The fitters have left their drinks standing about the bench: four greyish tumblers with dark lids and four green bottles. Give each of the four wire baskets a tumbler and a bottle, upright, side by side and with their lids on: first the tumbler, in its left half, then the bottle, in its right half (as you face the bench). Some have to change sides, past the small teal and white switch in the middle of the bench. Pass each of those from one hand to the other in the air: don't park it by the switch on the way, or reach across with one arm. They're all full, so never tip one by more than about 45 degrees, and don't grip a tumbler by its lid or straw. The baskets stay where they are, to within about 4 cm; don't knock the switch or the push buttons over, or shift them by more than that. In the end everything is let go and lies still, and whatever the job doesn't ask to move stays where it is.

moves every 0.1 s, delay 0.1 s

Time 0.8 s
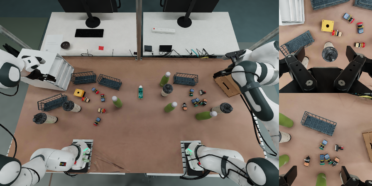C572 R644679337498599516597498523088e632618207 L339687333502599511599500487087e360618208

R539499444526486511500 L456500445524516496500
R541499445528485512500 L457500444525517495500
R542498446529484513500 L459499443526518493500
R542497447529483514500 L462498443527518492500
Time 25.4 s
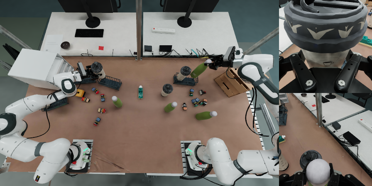C572 R636698380437566541555500584042e687648233 L414731379582538543547500412078e304680255

R502500499
R501501499
R501501499
R501502499
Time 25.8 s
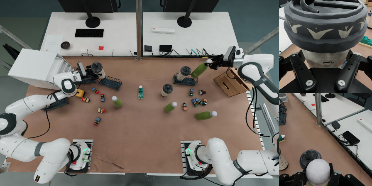C572 R637697380438567541555500584042e686647233 L414731379582537543547500412078e304680255

hold
hold
hold
hold
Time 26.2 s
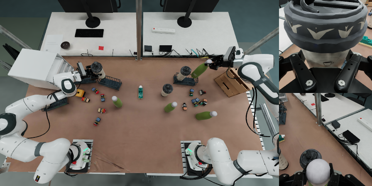C572 R637698379438567541555500583042e686647232 L414731379582537544547500412078e304680255

L501501498
L501501498
R499502499 L500503498
R500504498 L500505498
R500512497 L500512497
R501518496 L499519497
R501527498 L499530497
R500532500 L499537498
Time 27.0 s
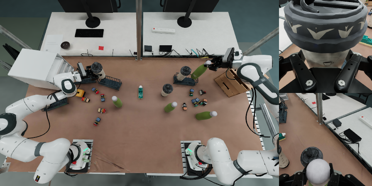C572 R637701378438568539555501584042e686647232 L414732379582538543547500412078e304681255

R499540502502501502490 L501545499
R497545504503501502490 L502549501
R495542505503501503490 L504546502
R492537507503500503490 L504541504
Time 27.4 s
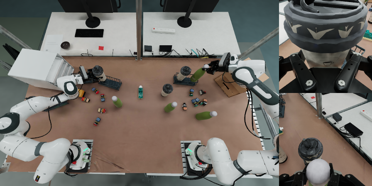C572 R639714376440570539556501583042e687648232 L413744377582538543546499411078e303687256

R491523508503499504490 L503528506
R491512509503499504490 L501518507
R492505509503499503490 L500511507
R493504508504500503490 L499510505
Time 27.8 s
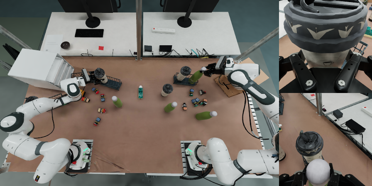C572 R639721376440569539556501583042e688650234 L414751377583536543547498412078e303693257

R494503507504500502527 L499509503501500503514
R493502506503500502527 L499509501501500503509
R497498503503499502527 L494508498501500503509
R501494501503499502519 L489507495501500503508
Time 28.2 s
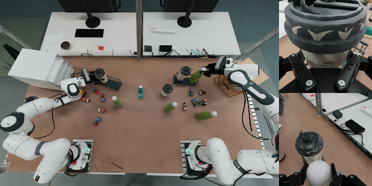C572 R639721376440569540556501583056e688650233 L414751377583536543547498412083e302694256

R511484494503499502506 L473506485501501503500
R520475488503499502500 L458505476500501503500
R521460483502498502500 L452487470500501503500e475479456
R518449481501497502500 L452470468499502503500
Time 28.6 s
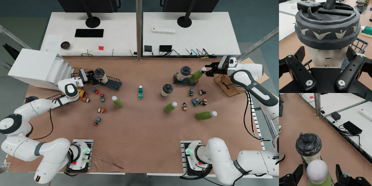C572 R642716375440568542557500582068e689649230 L408749376583535545548499412087e299693252

R497450476501491503500 L468448472499502504500
R479454473502486504500 L484435477497502506500
R460473466502479506500 L501431478494505510500
R449489460503474509500 L513433478490507513500
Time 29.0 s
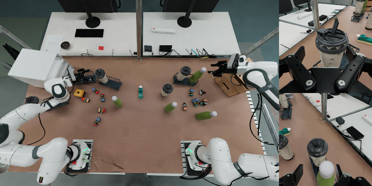C572 R642702367436567537549499587068e690647223 L396726371584528546547503412087e293686239

R444511455503471511520 L525445470487513519481
R442525451503469514520 L531457464486517524481
R441535450503469516518 L536481459486521530481
R441540451502470517505 L538499457487523533500
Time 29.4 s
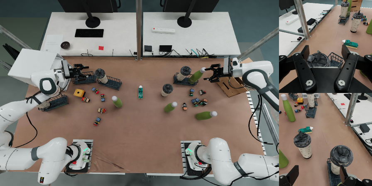C572 R628705353426565517523500597085e692650223 L406701361587539531532504405069e297668235

R443544452501471517500 L540515457489524535500
R445547452500472516500 L542522458492525535500
R447550452500472514500 L541523460495525536500
R448552451500472513500 L539523461498526537500
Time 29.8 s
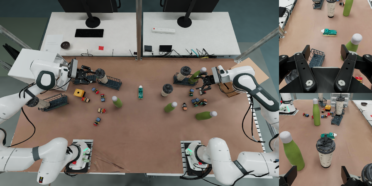C572 R612718338417555493493502600088e698661227 L421697344579562503501503400068e309651238

R450554451499473512500 L535521462502526537500
R451555451498473511500 L532519464506526537500
R453557452498475510500 L529522466510527536500
R454559452497475510500 L526526467512527535500
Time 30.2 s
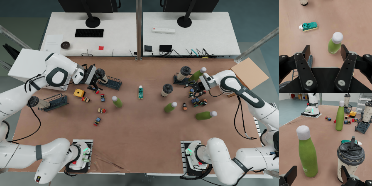C572 R599733323417547469466501594088e699671236 L437699327557580483468502405068e323642245

R459557457497478509500 L520534473514525533500
R464555461497481508500 L515541478515524531500
R473548472498487506500 L505543489515519527500
R481543481499491504500 L497545497514515523500
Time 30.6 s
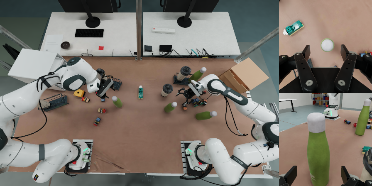C572 R588749309423540450446501584088e698681245 L450705313531593481441503420068e338635247

R489534491500495503500 L488541507511510518500
R493528497500497502500 L484536514509506514500
R494520500e498522508 L483526518507501511500
R494515501e498519507 L483519519506499509500
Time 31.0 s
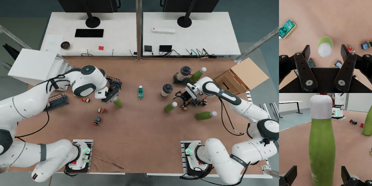C572 R585757306424537447443500582088e697686248 L452714309518597485429502429068e345632247

R493512501 L484514519505497508500
R492510501 L485512518505497508500
R492509500 L486512518505497508500
R492509500 L486512518505497508500
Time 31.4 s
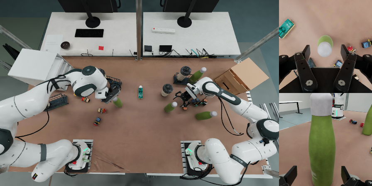C572 R586758306424537447443500582088e697687248 L451715309516598486428502430068e345632247

R493509500 L489509515504497507500
R494507500 L493504510503497505500
R496504500 L497500506503497504500
L499497504502497502500
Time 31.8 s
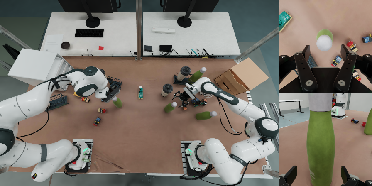C572 R584761306425538445441499581088e697689250 L448718313511599489429500429068e347631247

L500497502
R502497499
R503497499
R503497498 L501500498
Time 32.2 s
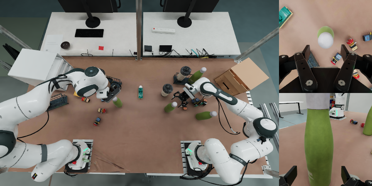C572 R583762306424536446441499581088e697692250 L448718314509599491431500428068e349630246

R503497498 L501500498
R502497498 L501500498
R502498498 L501500498
R501500498 L501500498
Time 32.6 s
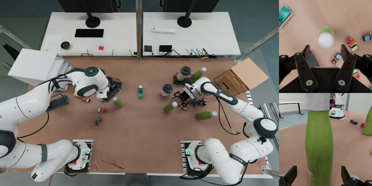C572 R584761307424536446442500581088e697692250 L448718314509599492431500428068e349630246

R501501498 L501500498
R500501497 L501500498
R500501497 L501500498
R493501492 L502509497
R485501486 L503518496
R473501477 L504534494
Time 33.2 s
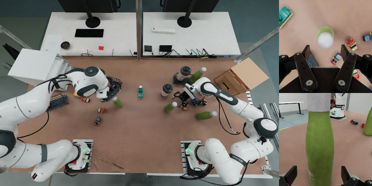C572 R583761305425536445441500581088e697692250 L448718314510599491431500428068e349630246

R463502472 L507547492
R463502473 L507547492
R467502477 L507541492
R479502487 L505525495
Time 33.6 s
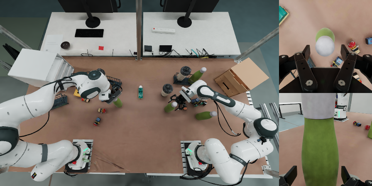C572 R573760297425536444440500580088e697692250 L449729313510599490431500428068e350631248

R489503496 L504513498
R496503502 L502505501
R498503505 L501503502
R499503505501502499460 L501502502501501500460
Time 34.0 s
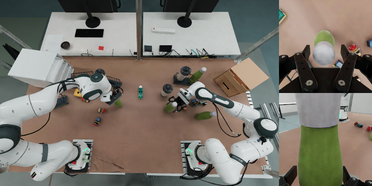C572 R570760294425536444440500580088e697692250 L450734311510599489431499428068e350632250

R500503504501501499460 L501502502501501500460
R500503502501501499460e497490503 L501502502501500500460
R501503501500500499460e497490503 L501501501500500500460
R501497501500500499460 L500495501500500500460
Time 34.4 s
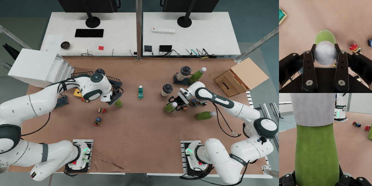C572 R570760295425537445441500581070e697692250 L450734312510599490430500428042e350632250

R501492501500500499460 L500488501500500500460
R501478501 L500469501500500500460
R500464500 L500450501
R498441500 L494426502500497500490
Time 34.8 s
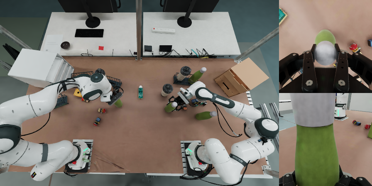C572 R570759296425539446441500581070e697689249 L450732312510599490430500428042e350632249

R497425498 L489409502499494499490
R489417501498501502490 L474407504498489499490
R481417504498501502490 L462411505498485499490
R467423508497501502490 L448425506498480499490
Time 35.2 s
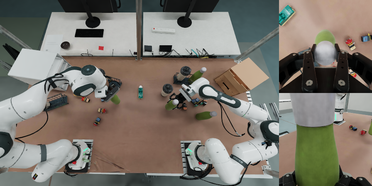C572 R567741298425540448443499582070e696682248 L446709315510599493436501423042e346630244

R456429511497501503490 L440437504497477499490
R445436514497501503490 L433456502496475498490
R438439518497502503490 L429470500496474498490
R433443518497502503490 L426483498496474498490
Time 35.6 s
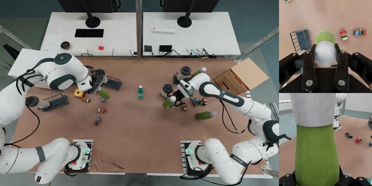C572 R555723300424541449444500583070e692676252 L425692322511599497457502410042e337629235

R430445516497503503490 L425491497497474498490
R429450510498503503490 L423497495498473499490e469505459
R428454504498503503490 L423500494498473500490e474505457
R429462496497503503490 L422501493499473500490
